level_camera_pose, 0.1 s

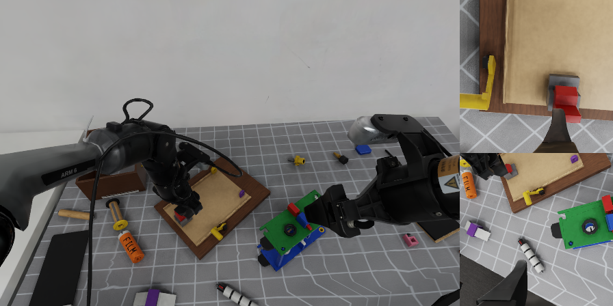R 143 317 176, -46 83 31, 87 34 36, 100. L -123 504 288, 6 100 1, 74 -4 -67, 44. Camera 597, -2 75 66, 100 3 0
R536579294454583531587534536100 L469626322506600501574496433044

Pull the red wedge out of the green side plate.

L467629322502600501572499431044
